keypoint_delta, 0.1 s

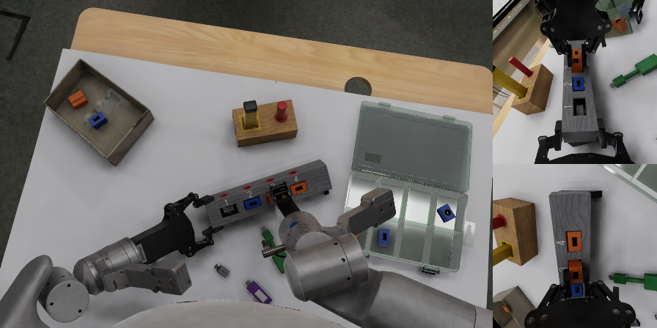R 51 878 165, -16 86 48, 27 50 -82, 15. L -62 902 144, 79 36 49, 28 50 -82, 44. Camera 944, 0 97 25, 100 0 0

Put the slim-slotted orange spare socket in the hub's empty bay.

R500502501505507487496492512 L500500500488477536513522463
